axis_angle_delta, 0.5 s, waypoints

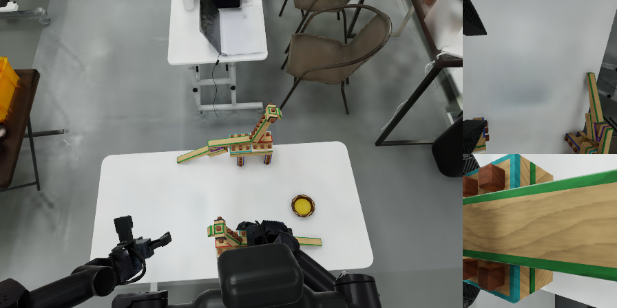R 281 11 99, -1 51 -86, -100 -1 0, 95. L 307 304 234, 50 -24 -83, 3 -95 30, 102. Camera 7 38 1464, 45 -2 -89, -7 -100 -1

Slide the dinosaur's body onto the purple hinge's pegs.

right position: 1.9 -1.4 1.0; rotation: 0.67 -0.75 -0.02 0.7; gripper: 5.4
left position: 0.0 0.0 0.0; gripper: 10.1
